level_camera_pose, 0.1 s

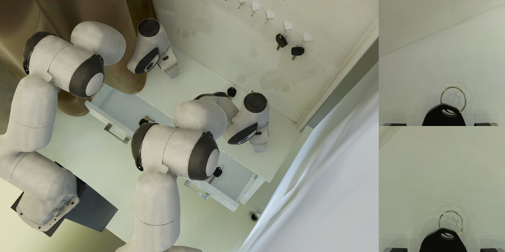R 239 1613 476, 14 99 1, 9 -1 -100, 53. L -94 1615 743, 12 99 6, 52 -1 -86, 49. Camera 1781, 0 96 29, 100 0 0
R560903369514599501509499400053 L476904436512599506552499414049

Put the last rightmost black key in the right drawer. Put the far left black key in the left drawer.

R560904369514599501509500400012 L477904436512599507553499415008
